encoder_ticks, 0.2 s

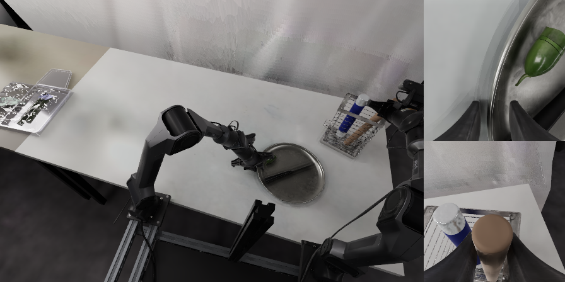R joints -12 90 -72 18 21 -16, 465 -383 282, 84 -10 -54, -15 -99 -6, 26. L joints -39 114 -59 -58 19 -5, 271 -41 19, 14 -50 -86, 20 -83 52, 25. Camera -183 20 833, 53 16 -83, 30 -95 1
1909,3070,1233,2257,2288,1867,26,1603,3345,1377,1387,2266,1992,25

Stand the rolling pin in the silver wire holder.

1917,3069,1245,2267,2274,1863,0,1603,3350,1378,1397,2269,1984,24
